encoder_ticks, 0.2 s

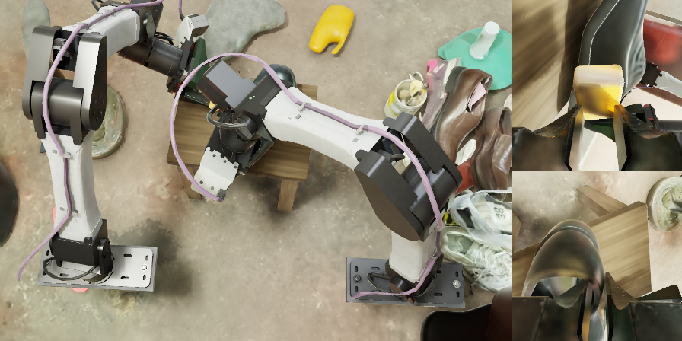R joints 53 107 75 -42 -22 -106, 226 67 353, -14 42 -90, 34 87 35, 13. L joints -7 127 82 -50 63 -1, 326 86 351, -15 -88 -45, 4 -46 89, 30. Camera -115 -15 1292, 30 2 -95, 5 -100 0
2646,3271,2898,1573,1801,838,13,1965,3494,2983,1482,2768,2034,30

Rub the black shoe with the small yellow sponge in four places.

2645,3272,2899,1565,1800,841,0,1988,3353,2825,1599,2757,1997,18
